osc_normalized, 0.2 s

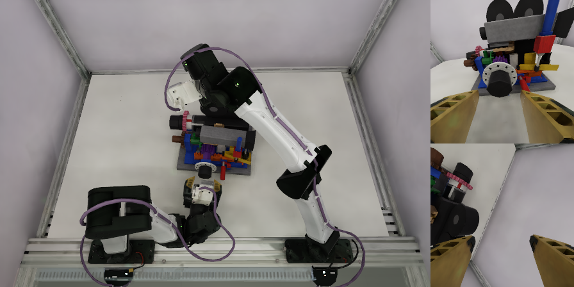R 399 52 349, 74 27 -62, 50 39 77, 82. L 199 51 91, 99 -10 -14, -12 -98 -14, 63. Camera -159 -4 966, 49 2 -87, 0 -100 -2

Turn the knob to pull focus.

[0.000, 0.000, 0.000, 0.000, 0.000, 0.000, -0.76, -0.001, 0.003, 0.001, -0.003, -0.001, -0.002, -0.35]
